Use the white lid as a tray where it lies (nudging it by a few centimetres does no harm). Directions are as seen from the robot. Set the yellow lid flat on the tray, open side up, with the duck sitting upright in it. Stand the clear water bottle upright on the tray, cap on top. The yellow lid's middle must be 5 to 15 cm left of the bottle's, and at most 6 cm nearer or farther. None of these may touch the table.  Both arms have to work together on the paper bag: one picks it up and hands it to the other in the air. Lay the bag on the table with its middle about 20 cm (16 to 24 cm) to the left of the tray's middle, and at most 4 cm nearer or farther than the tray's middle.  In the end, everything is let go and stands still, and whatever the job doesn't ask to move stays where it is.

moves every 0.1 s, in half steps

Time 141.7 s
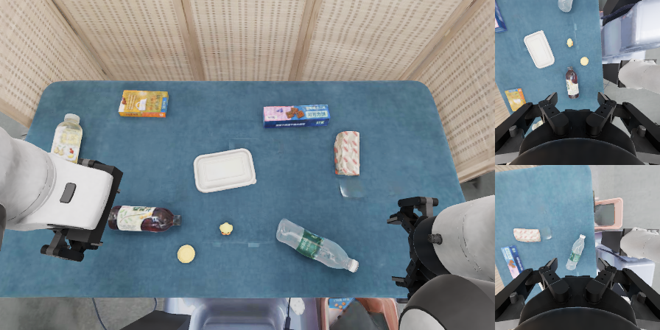C569 R562616255502600500490501400085e548531137 L437616269499600499486499401085e423531152

L509522495500498500483
L518542491501498502483
L529562487501494504487
L531564486499488504500
L529564487499486504500
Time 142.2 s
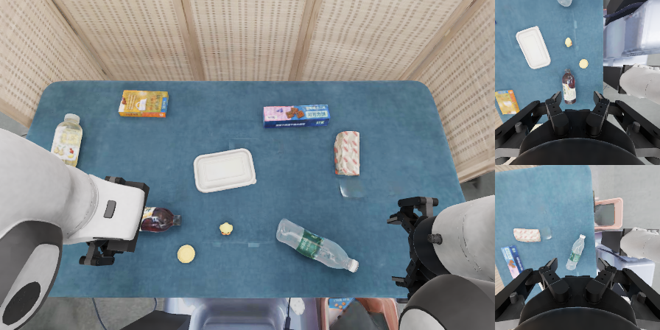C569 R562616255502600500490501400085e548531137 L443628265497600498492498400068e424531153

L518538496501492502500
L518538496501492504500
L523546492499488504500
L531570486500488506500
L521546492501492504500
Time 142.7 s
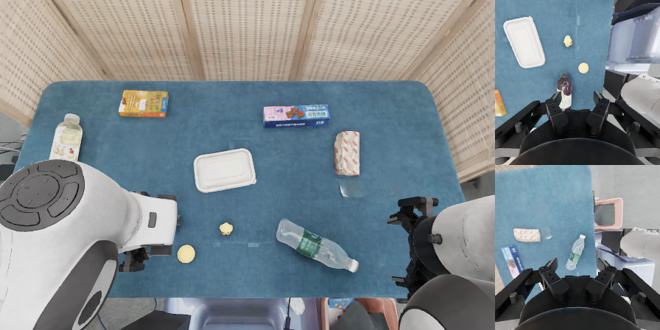C569 R562616255502600500490501400085e548531137 L448641263493600498501498400068e426528159

L517538494501492504500
L522544490499488504500
L531570486500486506500
L521546494501492504500
L518538496501492504500
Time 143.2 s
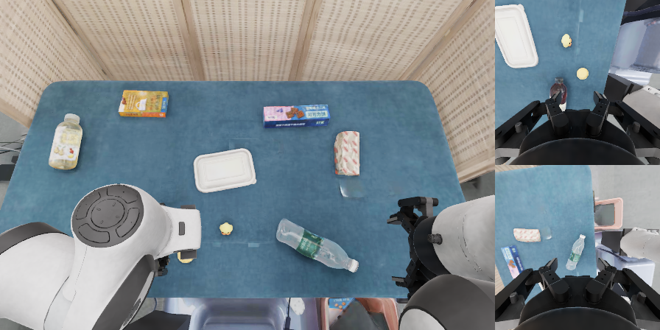C569 R562616255502600500490501400085e548531137 L453653260489599498509499400068e430526167

L518546491499486504500
L523564487500488506500
L521564492501488504500
L515552494502488506500
L511536496499494504500
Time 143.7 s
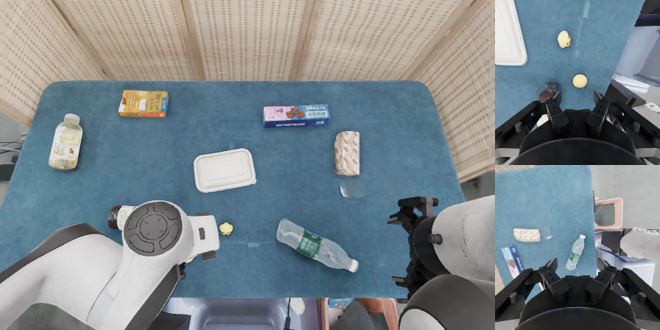C569 R562616255502600500490501400085e548531137 L458667257485599496521499402068e435524181

L509532497501496502500
L506526500501494502500
L505530496
L508526499
L503518503501498502500
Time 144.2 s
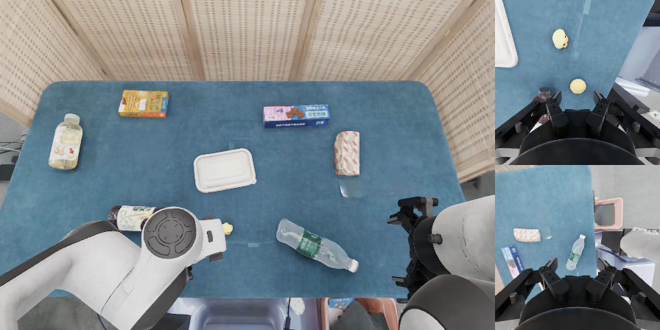C569 R562616255502600500490501400085e548531137 L459674256483599495524499403068e437524190

L503516501
L504514499
L502514499
L500514500
L500518500502498499500
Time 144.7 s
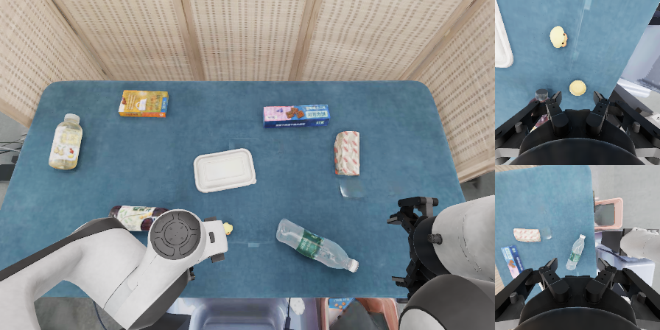C569 R562616255502600500490501400085e548531137 L460677256483598495525500403068e438524195

L502512499
L500504500
hold
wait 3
L498514501
L493530498
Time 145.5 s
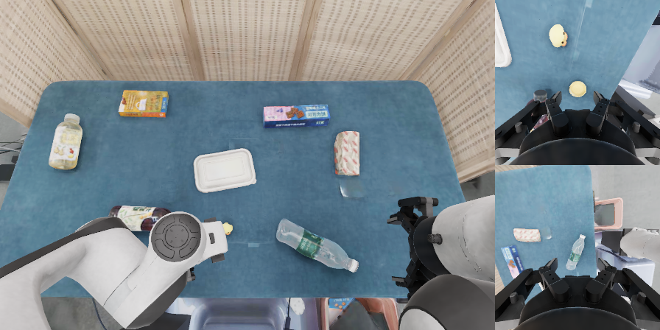C569 R562616255502600500490501400085e548531137 L459678256483598496525501403068e438524197

L493540498
L496538499
L497524503
L497520503
L498518501
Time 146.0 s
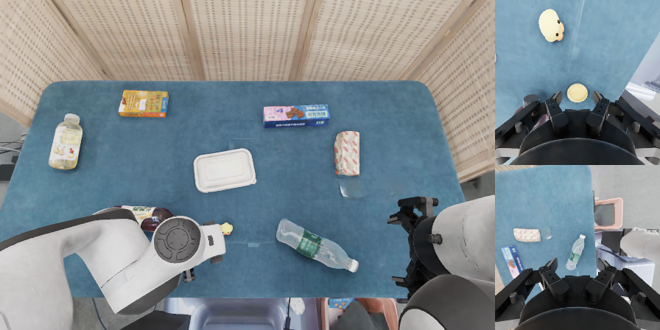C569 R562616255502600500490501400085e548531137 L458687255483598496525500403068e436527210

L498518501
L501510502497500499460
L501504502499500498460
L501500502500500500460
L500500500500500500460
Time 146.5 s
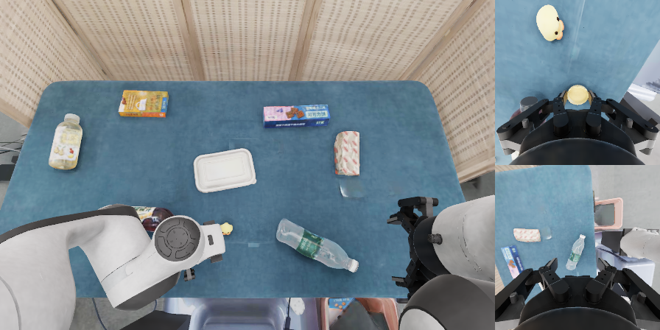C569 R562616255502600500490501400085e548531137 L458688255483598496526500403044e435528213

L500500500500500500460
L499502498500500500460
L499502498500500500460
L500502500500500500460
hold
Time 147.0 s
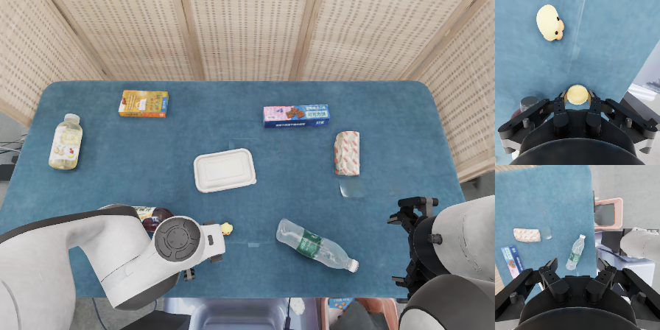C569 R562616255502600500490501400085e548531137 L458688255483598496525500403043e435527211

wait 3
L500476500
L500452500
L503414520
L507400536
L516428554
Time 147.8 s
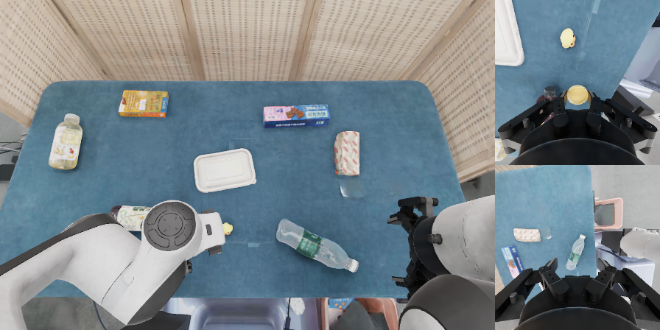C569 R562616255502600500490501400085e548531137 L458674259483599497525501403043e438524192

L514462561
L513484565
L509486541
L510486543
L513496553
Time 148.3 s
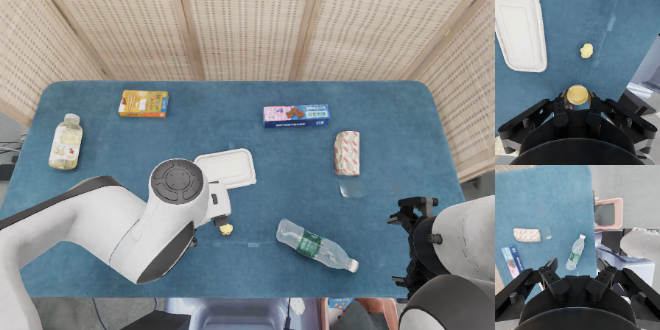C569 R562616255502600500490501400085e548531137 L462667274483599496525500403043e437525199

L517498575
L510498550
L510498543
L513502553
L519506574
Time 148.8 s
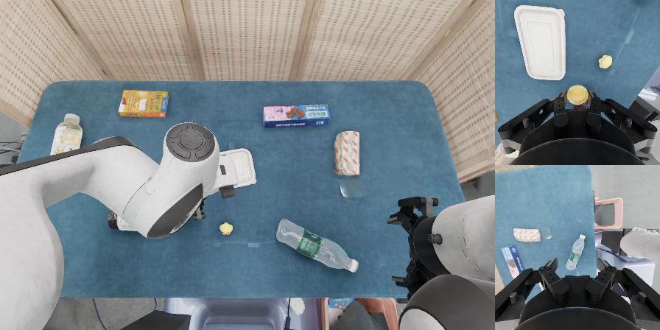C569 R562616255502600500490501400085e548531137 L465668290484599496525500403043e436528212

L510508552
L510506545
L514506550
L517514570
L515524571
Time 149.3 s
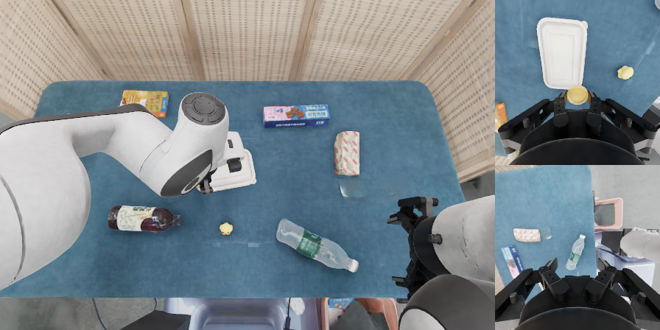C569 R562616255502600500490501400085e548531137 L468671303484599495525500403043e435533226

L513524559
L511514536
L510514526
L506516523
L506520523
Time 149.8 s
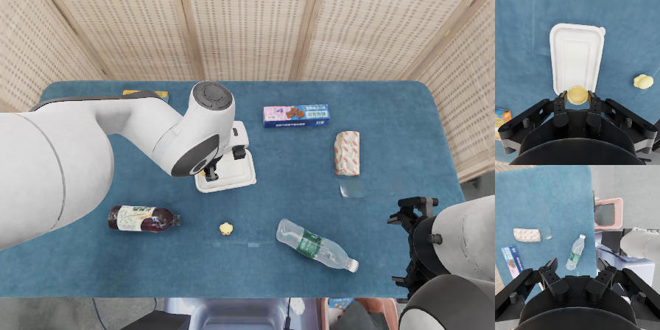C569 R562616255502600500490501400085e548531137 L470677314483598495525500403043e435540237

L506520517
L504512511
L505510509
L505510509
L505510507
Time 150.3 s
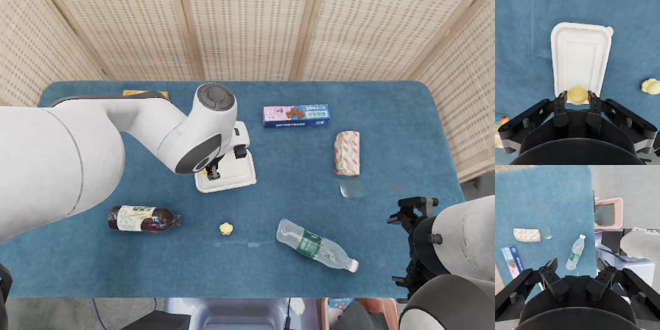C569 R562616255502600500490501400085e548531137 L471681316483598495525499403043e436544241

L502510506
L501510504
L504508505
L504502505
L503496503
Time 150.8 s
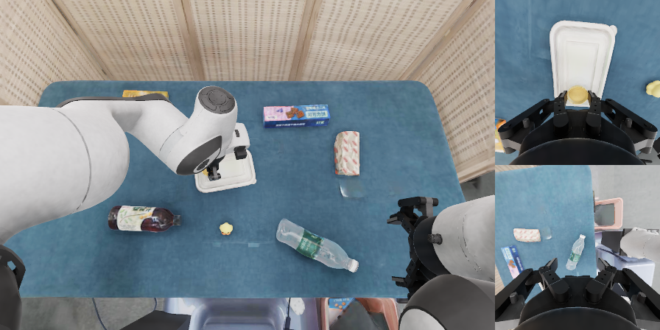C569 R562616255502600500490501400085e548531137 L471684316483598495525500403043e436545242

L503494501
L503496501
L503496501
L501496502
hold
hold
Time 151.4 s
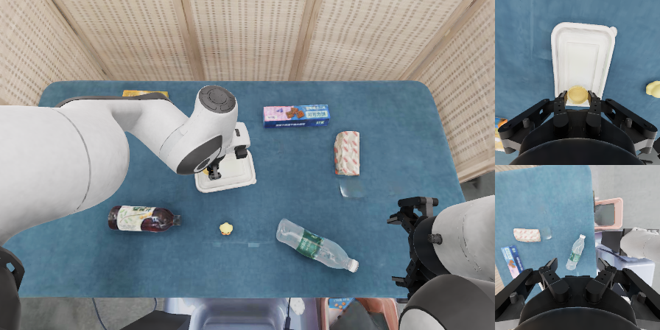C569 R562616255502600500490501400085e548531138 L471683316483598496525500403043e436545242

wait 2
R505514519500504500500 L500506500
R510530539500506500500 L500512500
R514544557500516500500 L502516499
R515544558500528500500 L503514501
R510528543500522500500 L501508504
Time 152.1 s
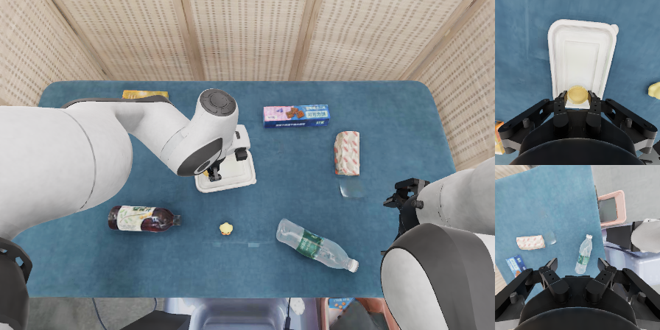C569 R565624266502600500476501403085e549526152 L471686316483598495525500403043e436546243

R509528541500524500500 L501504504500500500519
R511532547500534500500 L501504504500500500519
R514542557500536500500 L503502501500500500519
R513542559500536500500 L501502502500500500512
R512536555502538499500 L503488503
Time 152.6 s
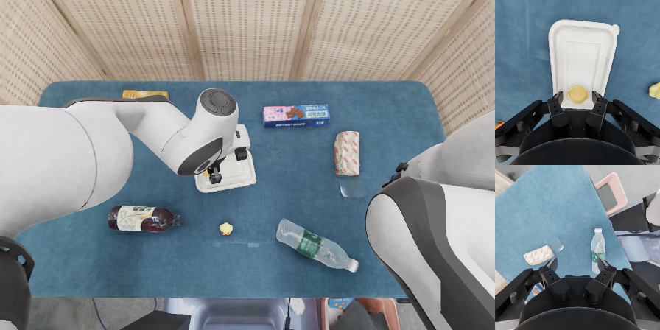C569 R568634278502600500446501416085e550524170 L471686316483598495526500403062e436545242

R511536553500536500500 L505474502
R513540553500536500500 L513456483
R514540557500536500500 L518446462501500496500
R513538553500534500500 L519456442502500493500
R512534549500534500500 L515470435501500491500
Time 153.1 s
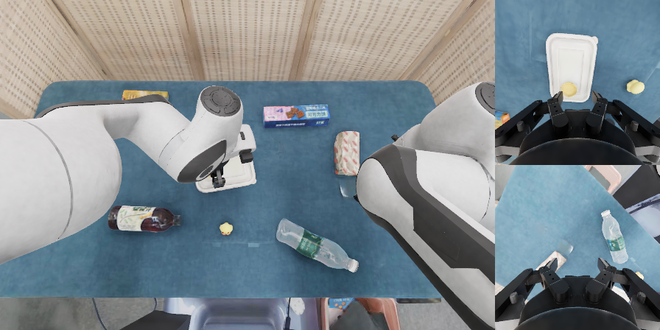C569 R570643291501600499423500436085e554525187 L475676311485599496526500403062e437539235

R510522533500522500500 L509488454500500494500
R511522534502520499500 L513490455502500493500
R511528541502530499500 L517486447501500491500
R509528535500522500500 L511486449502502493500
R511532536498522501500 L509486448502500493500
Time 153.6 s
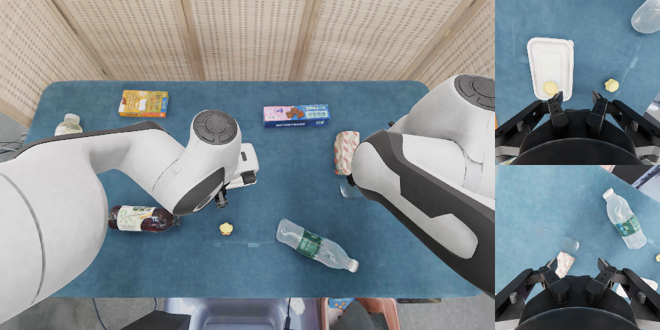C569 R573652301500600499409500459085e557529201 L479672296491600497525500403062e437532223

R513526542500532500500 L514490446502500493500
R509522535500520500500 L511496453500500494500
R507532536499520498500 L509494456502500495500
R511532541501534497500 L510494458502500493500
R515542552500536500500 L514496444502500493500
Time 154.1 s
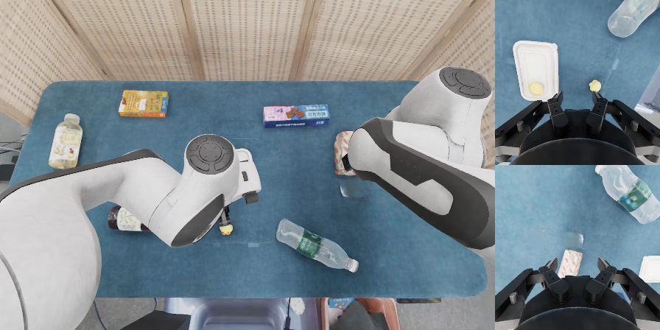C569 R575659311500600500401500485085e560534211 L482671284496600498526499403062e438529214

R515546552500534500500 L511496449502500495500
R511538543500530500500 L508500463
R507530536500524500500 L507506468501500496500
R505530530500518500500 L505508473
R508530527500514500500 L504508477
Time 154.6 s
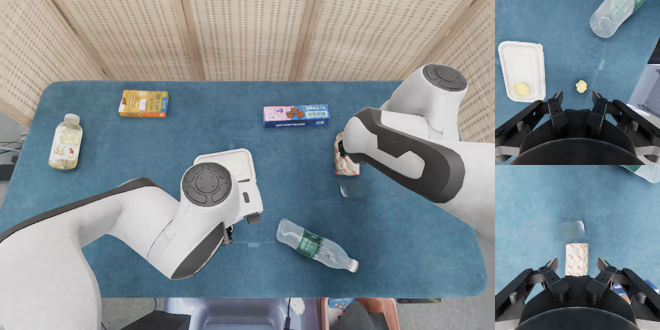C569 R578669321500600499400500509085e562542223 L484671275498600499526499403062e439527208

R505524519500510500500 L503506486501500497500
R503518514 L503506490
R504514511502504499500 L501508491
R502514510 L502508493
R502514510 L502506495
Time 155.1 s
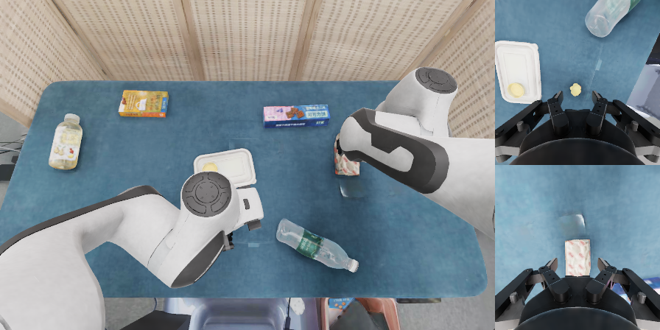C569 R579674324500600500401500513085e562545227 L485673272499600499526499403062e439527208

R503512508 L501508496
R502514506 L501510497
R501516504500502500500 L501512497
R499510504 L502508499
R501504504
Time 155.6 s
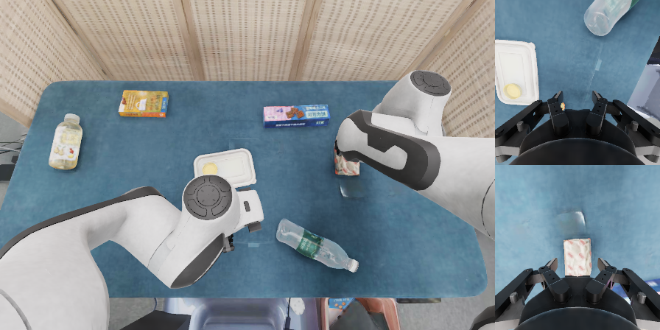C569 R579677324500600500401500514085e563547229 L485675272500600499526499403062e439527210

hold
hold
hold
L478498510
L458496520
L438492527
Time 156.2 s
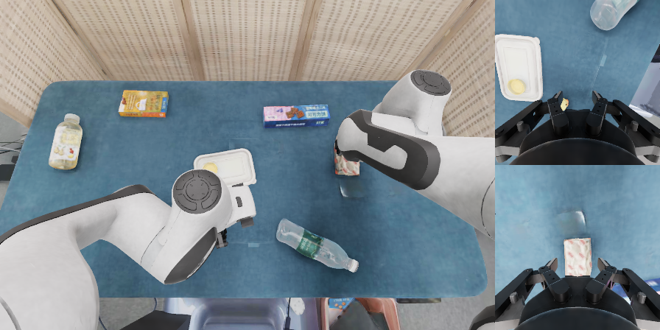C569 R579677325500600500401500514085e563547229 L479674275500600500526500403062e438527209

L442492523
L466494512
L474496510
L474498512
L469496514
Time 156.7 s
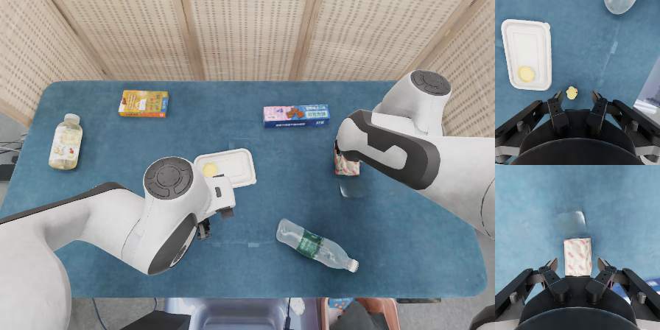C569 R579677325500600500401500514085e563547229 L470673279500600500526500403062e436527208

L476498509
L485500506
L487502505
L485502506
L489506504
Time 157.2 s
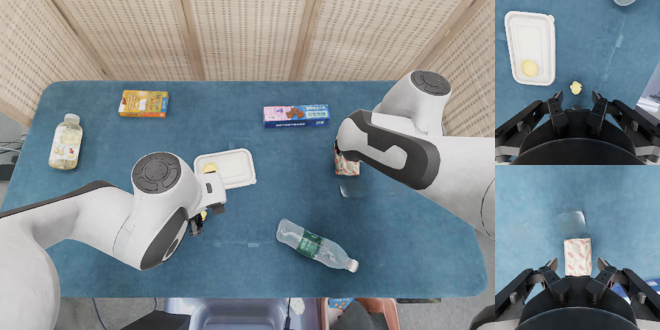C569 R579677325500600500401500514085e563547229 L466674281500600500526500403062e435527209

L491510503
L491512505
L495508504
L499502503
hold
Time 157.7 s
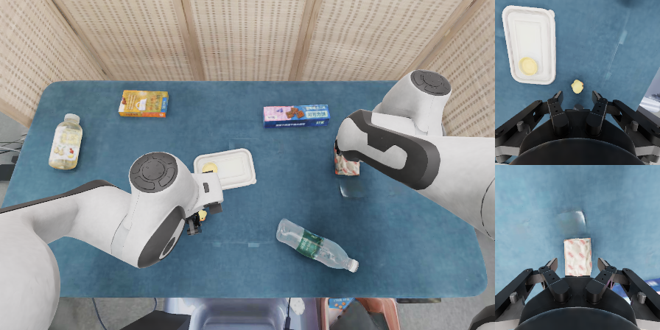C569 R579677325500600500401500514085e563547229 L464675281500600500526500403062e435527212

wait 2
L505514502
L510528503
L510538503
L501536504
L497526503
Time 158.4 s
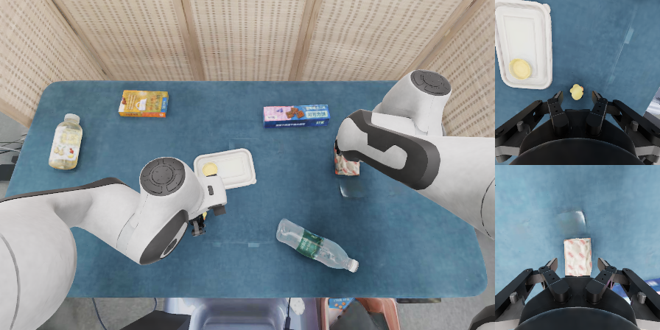C569 R579677325500600500401500514085e563547229 L466682281500600499526499403062e434530219

L499522503
L503518501
L501514502
L499508503502502499460
L499502503502502499460
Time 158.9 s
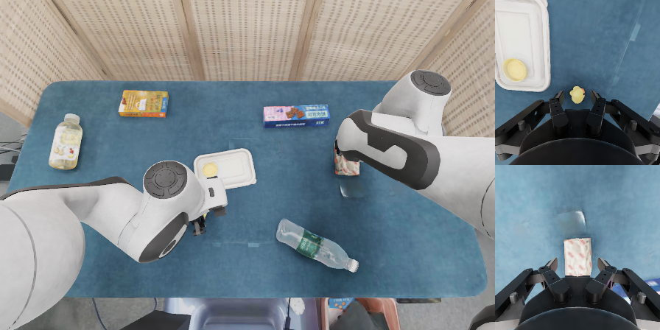C569 R579677325500600500401500514085e563547229 L466686282500600500525500403058e434532223

L500502500500500500460
L499502498500500500460
L500500500500500500460
L500500500500500500470
L500500500500500500479
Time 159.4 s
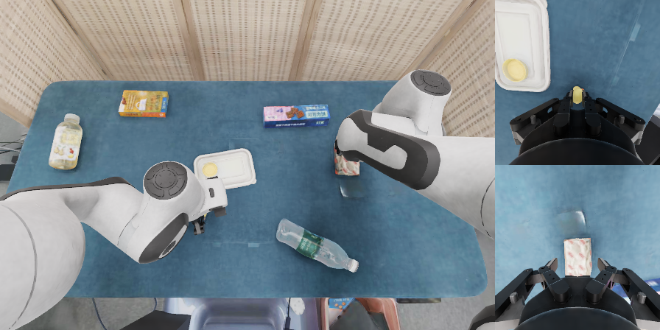C569 R579677325500600500401500514085e563547229 L466686282500600500525500403017e434531222

L498500501500500500483
L498500501500500500483
L498500501500500500483
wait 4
L499478503
L499454503
L502434535
L506434564
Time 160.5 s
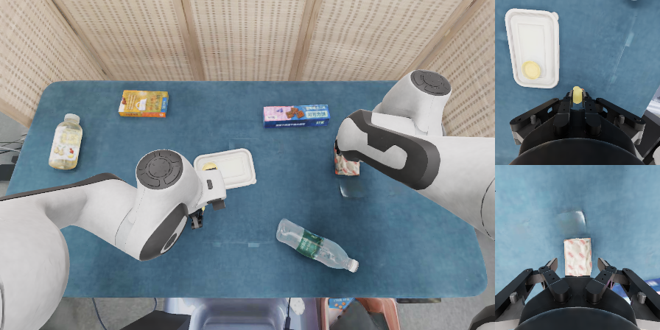C569 R579677325500600500401500514085e563547229 L466676287500600501525501403017e434529216

L509460582
L505484573
L505498556
L506496557
L505492556
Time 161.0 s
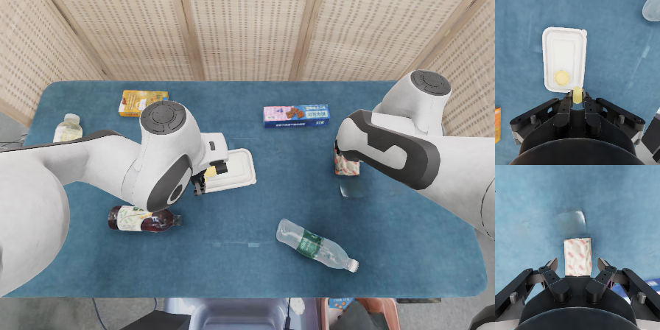C569 R579677325500600500401500514085e563547229 L467671305500600500525500403017e433532223

L504498539
L504506528
L503506526
L505504530
L504508522
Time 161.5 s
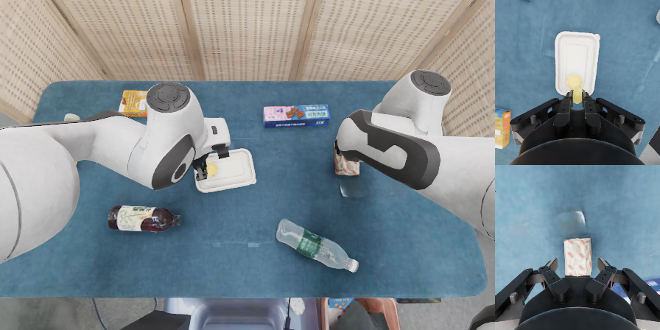C569 R579677325500600500401500514085e563547229 L468672313500600500525500403017e432535230

L503512514
L503512509
L502508510
L503508508
L504512505
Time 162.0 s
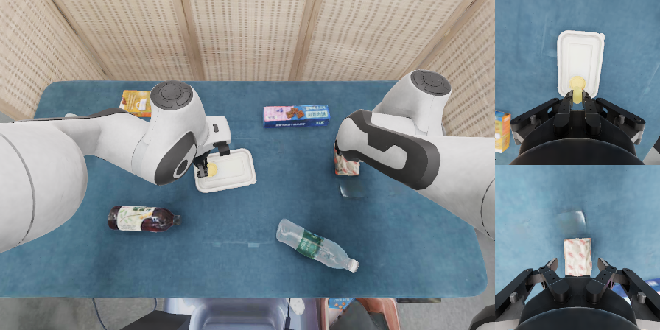C569 R579677325500600500401500514085e563547229 L468675315500600500525500403017e432537233

L503514503
L501508504
hold
hold
hold
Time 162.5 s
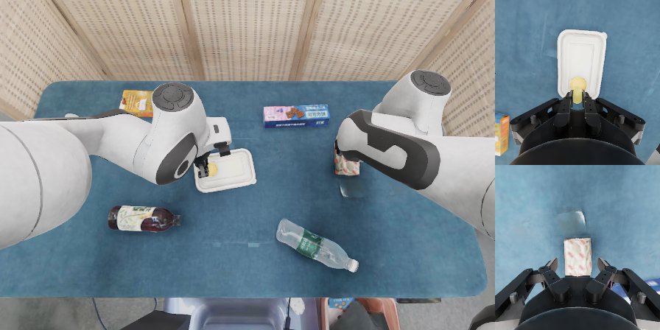C569 R579677325500600500401500514085e563547229 L468677316500600500525500403017e433538234

hold
hold
hold
hold
R498508484 L509502501
R497518469 L517506505
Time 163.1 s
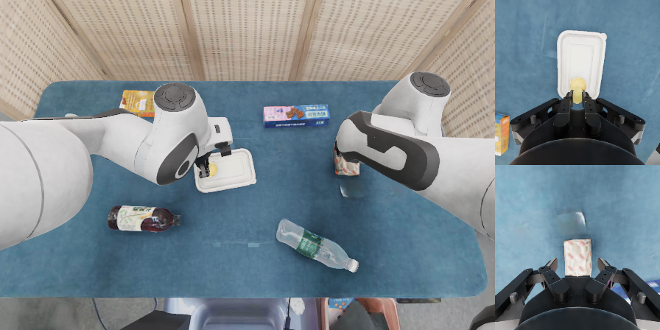C569 R579678323500600499401500514085e563547229 L469677316500600500525500403017e433539235

R498532471 L519512506
R498538484 L513518506
R499538498 L501518504
R500534500 L499518504
R501522502 L501514502
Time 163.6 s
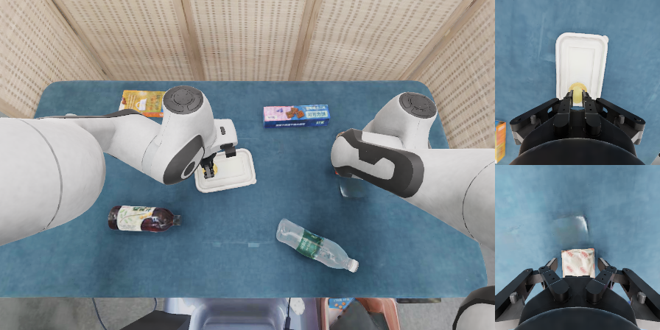C569 R579687320500600500401500514085e563550231 L471680316500600500525500403017e434541237

R500516500 L503514501
R500514500 L501512502
R500514500 L499510503
R501506502500500500467 L499506504500498500535
R499500503500500500467 L501502504500500500535
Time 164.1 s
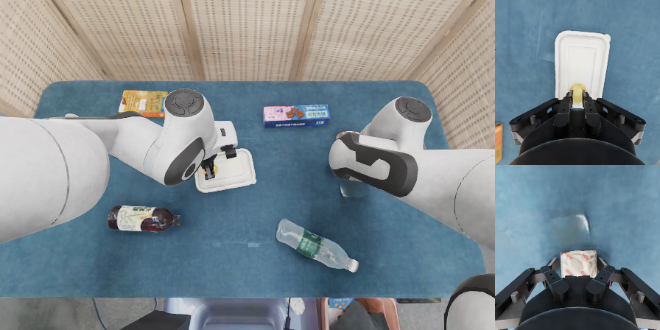C569 R579690320500600500401500514081e563551233 L471682316500600500526500403018e434542239

R498498501500500500471 L503502501500500500534
R497500499500500500480 L500504500500500500525
R497502499500500500483 L498504501500500500516
R497502499500500500483 L500502500502500499508
R497502499500500500483
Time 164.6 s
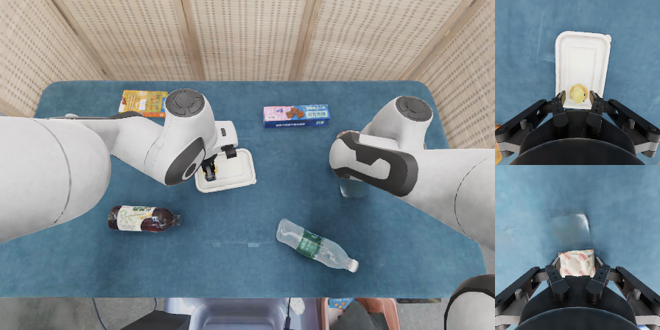C569 R579690320500600500401500514069e563551233 L471683317500600500525500403052e434542239

hold
hold
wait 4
R497476499 L500474500
R497452499 L500450500
R497408497 L495426498498510494533
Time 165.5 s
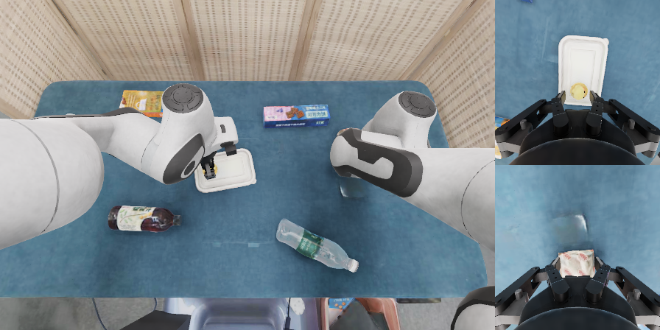C569 R578684320500600500401500514069e562548230 L471676317500600501524501403054e434539235

R501388496 L487426494496520489533
R476412492500492500490 L481450494497518486529
R453448487501486502490 L485468495498516488521
R438472487503484501490 L495478493498518488512
R470478494503492501490 L499484496497510492500
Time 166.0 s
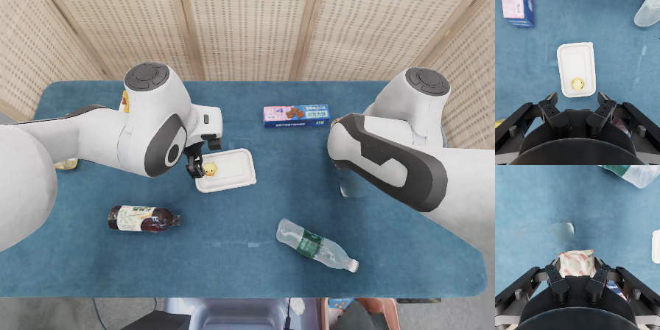C569 R568667319499600501400499505069e558539220 L468665316510600499509498400085e430534227

R472478493503486501490 L490480497498510494500
R453486489503474503490 L490476495499516492500
R443488489505478502490 L488476496498512490500
R445486488505478502490 L483476495498512490500
R447490490505474502490 L492480495498516490500
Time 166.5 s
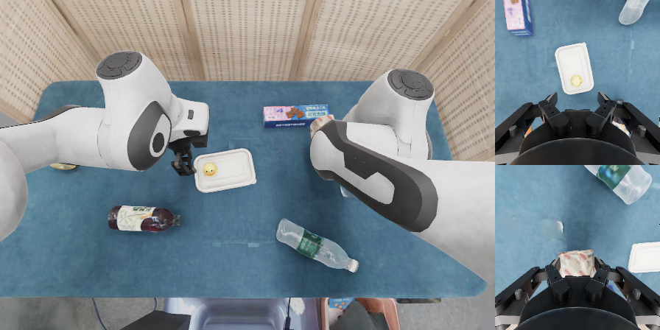C569 R556664317496600504401497483069e556536216 L465659316516599497497498400085e428532223

R450492493505478502490 L494480496499512492500
R447492490505478502490 L490480495499510492500
R445494488505474502490 L490480495499512492500
R450494491503478503490 L490484497499510492500
R447494490505478502490 L490482497500510494500
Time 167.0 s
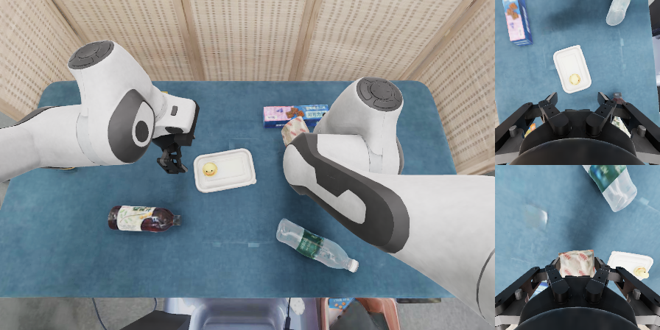C569 R540663314493599507408496461069e553534214 L461654315521598495487498401085e428530220

R446492492506474504490 L495482498499512492500
R448494491506478504490 L493484498497510492500
R447496490503478503490 L491484499497508492500
R445494490505472502490 L493484498500510494500
R448494491505478502490 L495486498500508494500
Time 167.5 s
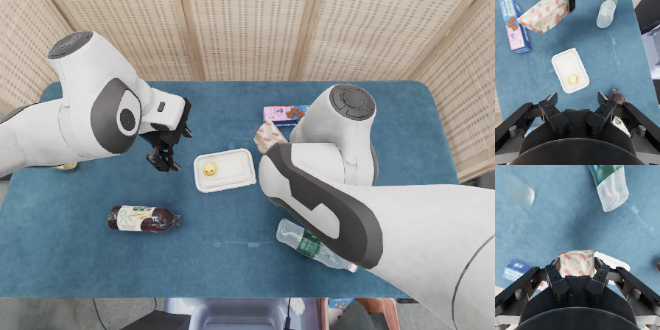C569 R525662312488599509420495440069e551534212 L459651315526596493478499402085e427529218

R448494491505478502490 L495486498498508494500
R445494490505474502490 L495486498500510494500
R449494493503478503490 L494486500500508494500
R446494492505478502490 L493488498498506494500
R446496492506474504490 L495488498498508494500
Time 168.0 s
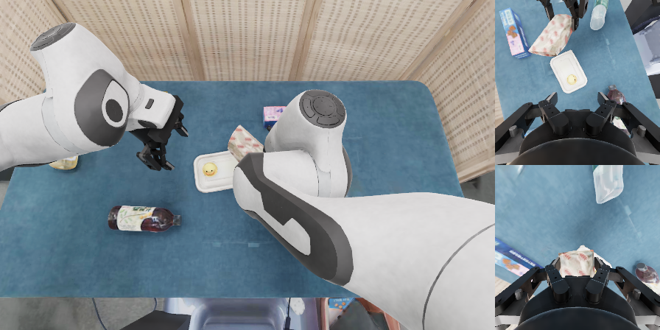C569 R510661309483598510436496424069e548534212 L457648314529595490471499404085e427529217

R449496493506478504490 L496488501501506496500
R446498492503478503490 L494486500501506496500
R444496493505474502490 L492484496500508494500
R451496494503480503490 L492484496498506494500
R456496497503482503490 L491484499
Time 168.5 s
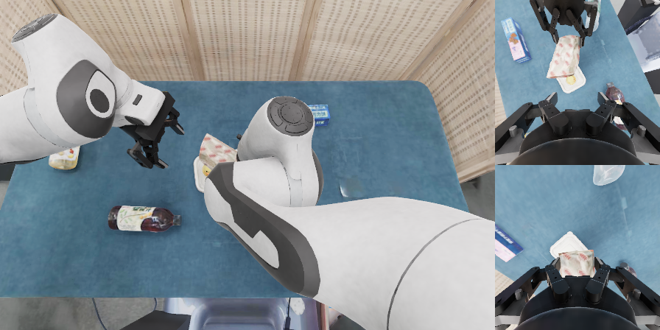C569 R495661307478597509453498412069e546534213 L455645314531594489467500406085e426528216

R459496498504480501490 L491482499499504498500
R465496498503488501490 L493486498
R469496496503492501490 L496492499
R477496500503492501490
R471496498501494502490 L504500501
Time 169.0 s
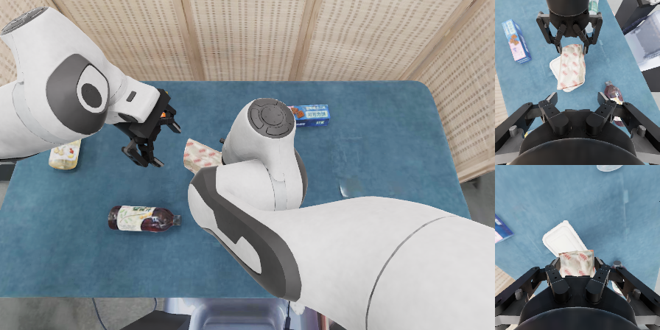C569 R486660305476597509463499407069e544535214 L453642313531594488465500406085e426528215

R476498498500496500490
R485498501
R485498501
R487496500502498499490
R490496502
